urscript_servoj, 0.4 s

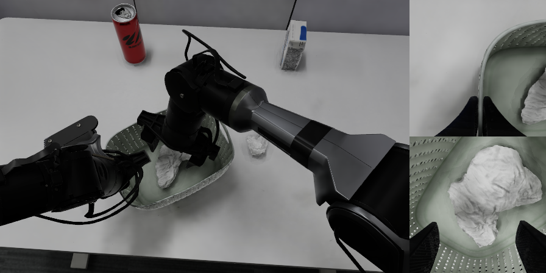R joints 49 122 -100 9 65 64, 271 66 109, -5 22 -97, -32 -93 -19, 65. L joints -51 78 -41 26 48 -96, 212 158 123, 34 5 -94, 51 -85 14, 3. Camera 24 -12 678, 45 3 -89, 8 -100 0
servoj([0.8627, 2.1268, -1.7393, 0.1642, 1.1323, 1.1105]) # right
rq_move(90) # right
servoj([-0.8876, 1.3671, -0.7170, 0.4594, 0.8385, -1.6747]) # left
rq_move(247) # left

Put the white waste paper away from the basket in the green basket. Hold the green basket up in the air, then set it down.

servoj([0.7241, 1.8179, -1.5822, 0.0796, 1.1334, 1.1722]) # right
rq_move(70) # right
rq_move(255) # left
